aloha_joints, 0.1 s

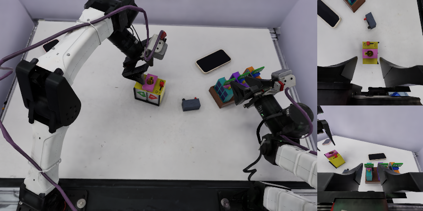R joints -10 74 14 62 -32 2, 351 -273 165, 92 38 5, 38 -92 0, 52. L joints -24 135 134 -83 44 81, 396 28 140, -20 -66 -73, -95 30 -1, 78. Camera -2 8 698, 44 -3 -90, 0 -100 3
[-0.419, 2.358, 2.346, -1.441, 0.759, 1.409, 0.82, -0.178, 1.286, 0.247, 1.089, -0.566, 0.027, 0.55]

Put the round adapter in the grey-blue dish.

[-0.425, 2.370, 2.355, -1.457, 0.784, 1.422, 0.81, -0.200, 1.245, 0.227, 1.020, -0.605, 0.028, 0.54]
